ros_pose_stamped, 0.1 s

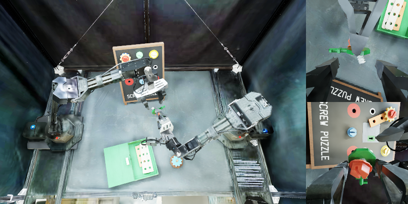R 43 -45 190, 88 45 -12, 10 7 99, 39. L 65 -32 217, -26 -13 -96, -48 88 2, 55. Camera -286 -20 962, 44 -1 -90, -1 -100 0
right_pose: {position: {x: 0.0425, y: -0.0454, z: 0.1904}, orientation: {x: 0.384, y: 0.643, z: 0.562, w: 0.351}}
right_gripper: {position: 0.0393}
left_pose: {position: {x: 0.0653, y: -0.0323, z: 0.2170}, orientation: {x: 0.246, y: -0.958, z: 0.029, w: 0.145}}
left_gripper: {position: 0.0551}

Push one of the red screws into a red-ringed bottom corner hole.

right_pose: {position: {x: 0.0426, y: -0.0455, z: 0.1904}, orientation: {x: 0.384, y: 0.643, z: 0.562, w: 0.351}}
right_gripper: {position: 0.0004}
left_pose: {position: {x: 0.0644, y: -0.0353, z: 0.2167}, orientation: {x: 0.247, y: -0.958, z: 0.030, w: 0.145}}
left_gripper: {position: 0.0554}
